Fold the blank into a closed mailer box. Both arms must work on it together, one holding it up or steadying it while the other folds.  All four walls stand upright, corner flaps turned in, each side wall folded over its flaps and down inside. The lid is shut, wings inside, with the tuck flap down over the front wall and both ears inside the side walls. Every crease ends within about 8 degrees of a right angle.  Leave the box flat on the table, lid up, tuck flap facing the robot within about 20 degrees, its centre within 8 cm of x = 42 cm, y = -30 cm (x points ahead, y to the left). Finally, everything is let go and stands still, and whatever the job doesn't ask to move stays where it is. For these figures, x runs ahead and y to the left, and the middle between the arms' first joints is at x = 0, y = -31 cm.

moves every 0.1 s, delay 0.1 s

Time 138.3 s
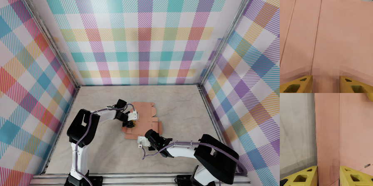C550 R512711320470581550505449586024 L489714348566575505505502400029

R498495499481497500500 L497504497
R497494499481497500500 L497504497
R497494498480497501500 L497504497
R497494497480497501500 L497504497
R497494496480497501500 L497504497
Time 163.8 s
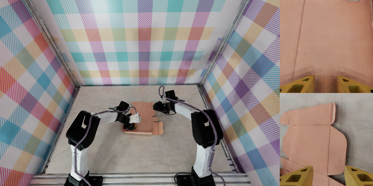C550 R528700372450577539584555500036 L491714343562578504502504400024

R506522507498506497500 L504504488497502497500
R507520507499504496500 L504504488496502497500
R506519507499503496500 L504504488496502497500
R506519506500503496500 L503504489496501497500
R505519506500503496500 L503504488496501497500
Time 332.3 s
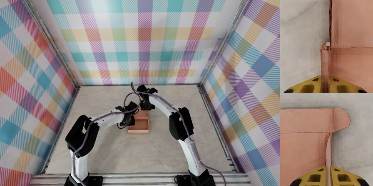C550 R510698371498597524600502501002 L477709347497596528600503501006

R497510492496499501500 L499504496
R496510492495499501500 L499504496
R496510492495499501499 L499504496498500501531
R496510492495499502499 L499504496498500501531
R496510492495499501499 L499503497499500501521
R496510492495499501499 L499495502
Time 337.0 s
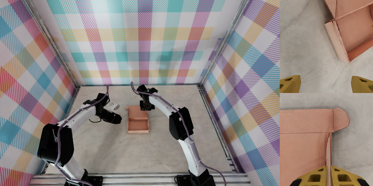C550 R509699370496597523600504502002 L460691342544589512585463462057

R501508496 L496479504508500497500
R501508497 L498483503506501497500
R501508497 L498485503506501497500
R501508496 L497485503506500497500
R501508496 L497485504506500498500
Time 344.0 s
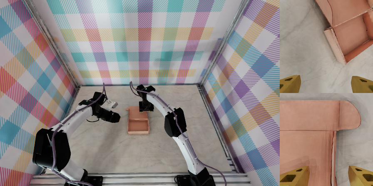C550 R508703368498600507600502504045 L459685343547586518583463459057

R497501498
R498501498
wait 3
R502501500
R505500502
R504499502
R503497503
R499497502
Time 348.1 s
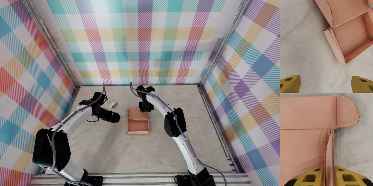C550 R508704368498600506600501502006 L459685343547586518583463459057

R506496501
R504496506503503500500
R503495510505503501500
R502490513512503501499 L501500499
R501486515519503501499 L502499498499501499500
R502482513523503501499 L502493500501506497500
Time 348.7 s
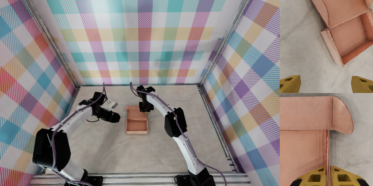C550 R508704368498600509600502501001 L459685343547586518583463459057

R502479512525503500499 L502487503503510494500
R502478510525503500499 L501482506505514493500
R503477507524503499499 L501478510507516492500
R503479505522503500499 L502480509506517492500
R503480503520503500499 L503485507504518493500
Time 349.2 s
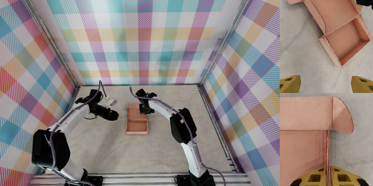C550 R509701366498596528600502501001 L458680345553582520577462449057

R503480504519503501499 L504489506503518493500
R503481504518503501499 L504489506503518493500
R503481503518503501499 L506488507504518492500
R503481502518503501499 L508488508504518492500
R503481501518503501499 L512490508504518492500
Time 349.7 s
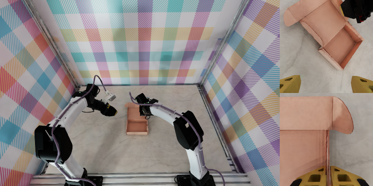C550 R509698364498589546600501501001 L458671351564575518561465429057

R504481500518503501499 L514492508504518492500
R504482500518503501499 L516494507504518492500
R504482499518503501499 L517495507504518492500
R504482499518503501499 L520497506503518492500
R504482498518503501499 L522498505503518492500
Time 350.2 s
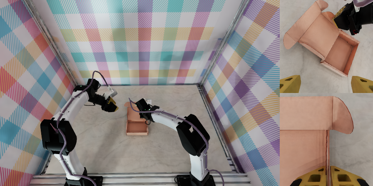C550 R509697362499581559600501501001 L461666356571569514545470416057

R504482498518503501499 L524500503502518492500
R504482498518503501499 L525500501501518492500
R504482498518502501499 L527500499501519491500
R504482497518502502499 L528501498500519491500
R504483496518502501499 L527502500501519492500
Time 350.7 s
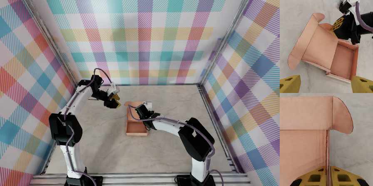C550 R509695360499569573600502500001 L467663361578562507525479405057

R504483496518502501499 L527503502502519492500
R504483495518501501499 L521505499501514494500
R504483495517501501499 L515508496498509496500
R504483494517501501499 L510508492495505498500
R504483494517501500499 L509508493494504498500
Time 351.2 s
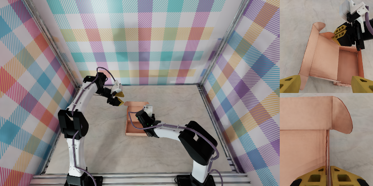C550 R509693357499555583600503499001 L472662365582558501509488401057

R504483493517501501499 L509508493493503498500
R504483493517502501499 L509508493493503498500
R504483492517502501499 L509508494493503498500
R505483492517502501499 L509508494493503498500
R506482493518502501499 L509508494493502498500
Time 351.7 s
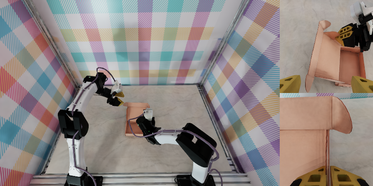C550 R508692353498542591600504501001 L472662364582558500508489401057

R506482494519503502499 L509508494493502498500
R506482495519503502499 L509509494492502498500
R507484494519504502499 L509508494492502498500
R508484494519504503499 L509508494492502498500
R508484493519504503499 L509508494492502498500
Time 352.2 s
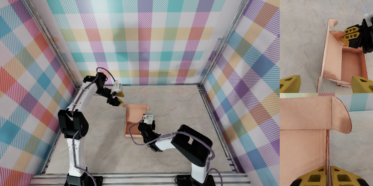C550 R508691350497526596600504503001 L472662364582558500508489401057

R508483492519504503499 L509508494492502498500
R508482491518504503499 L509508494492502498500
R509486492515503502499 L508508495493502498500
R509489494511503500499 L505506496495501499500
R509493495508503499499 L502502497
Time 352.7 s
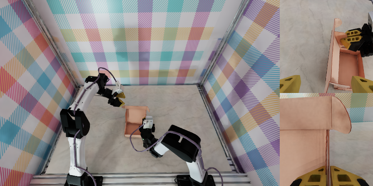C550 R508691347496511599600504503001 L474664363582557496506484401057

R509496494506503498499
R509500494505502497499
R509502494504502496499
R509500495503502497499
R509500495502502496499
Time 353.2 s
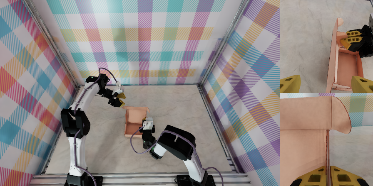C550 R508691347497505600600502503001 L474664363582557496506484402057

R508500495501502497499
R508501496501502497499
R508501496501502497499
R508501496501502497499
R508501496501502497499
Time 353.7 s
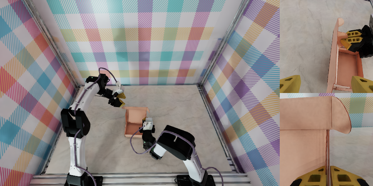C550 R508690346497505600600502503001 L474664363582556495506483402057

R509501496501502497499
R509501496501502497499
R509501496
R509502497
R508502496
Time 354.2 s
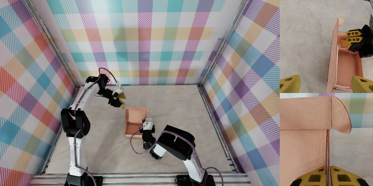C550 R508690346497504600600501503001 L474664363582556495506483402057

R508502496
R508502497
R508501497
R508501497
R508502497
R508501497
R508501497
R508502497
R508501497
R508501497
R508501497
R508501497
R508502497
R507501497
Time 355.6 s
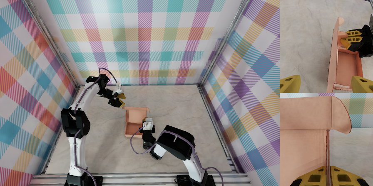C550 R508690346497504600600501503001 L474664363582556495506483402057

R505501498
R504501498
R504501498
R504501498
R503501499
R503501499
R503501499
R503501499 L506502499508502500500
R503501499 L511505498515504500500
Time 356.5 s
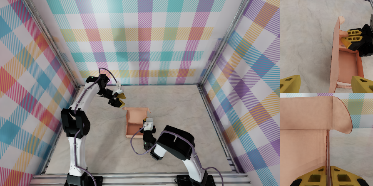C550 R509690346498504600600500502001 L474665363582556495506482402057

R503501499 L516505500523505499500
R502501499 L518503508531505499500
L516504507530505499500
L514507505528504500500
L508506509521502501500
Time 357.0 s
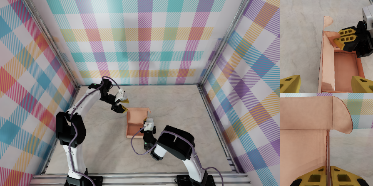C550 R510690345499503600600499501001 L480667354584555497499496400057

L503505512515501502500
L505506520513499502500
L507512520512499503500
L507512518510499503500
L507513516509499503500
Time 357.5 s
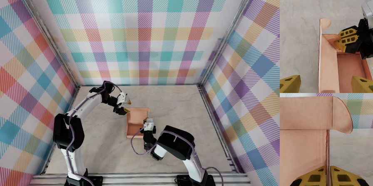C550 R510690345499503600600499501001 L483668353584554500496505400057

L507514516507498503500
L506517516506497503500
L505515516506497503500
L504514515505498503500
L504513515505498503500
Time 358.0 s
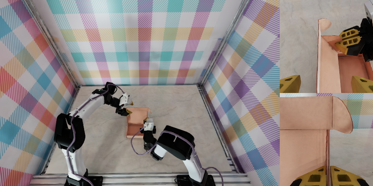C550 R510690345499503600600499501001 L486671353584554500495507400057

L505515513504498503500
L507516512503498503500
L505517513503498504500
L502515514503497504500
L500515516504497504500
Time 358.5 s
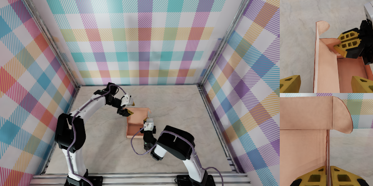C550 R510690345499503600600499501001 L489672352584554499495507400057

L499514516504497503500
L499514516504498503500
L499514515504498503500
L499514515504498503500
L499514515504498503500
L499514515504498503500
L499514515504498503500
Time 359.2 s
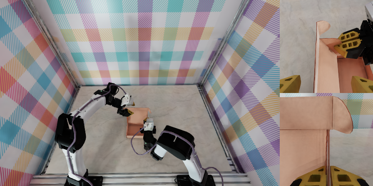C550 R510690345499503600600499501001 L489672352584554500495507400057

L499514514504498503500
L499512511502498502500
L499508507
L499505505
L499505503
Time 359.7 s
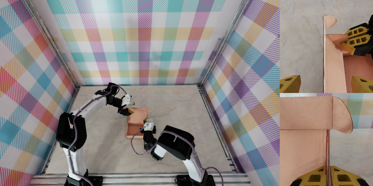C550 R510690345499503600600499501001 L489674355583556503496510401057

L499505503
L499505502
L499505502
L499505502
L499505502
L499505502
L499505502
L499505502
L499505501
L499503501
hold
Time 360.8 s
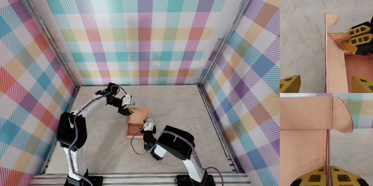C550 R510690345499503600600499501001 L489675356583556503497510401057

hold
hold
L500500500500500500460
L500500500500500500460
L500500500500500500460
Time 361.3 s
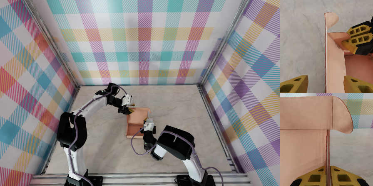C550 R510690345499503600600499501001 L489675356583556503497510401029

L500500500500500500481
L500500500500500500494
hold
hold
hold
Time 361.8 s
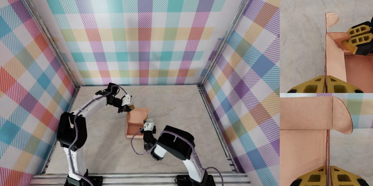C550 R510690345499503600600499501001 L489675356583556503497510400001

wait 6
R500501500499500500535
R500501500500500500535
R500500500500500501524
R500497501
R500495501
R500495501
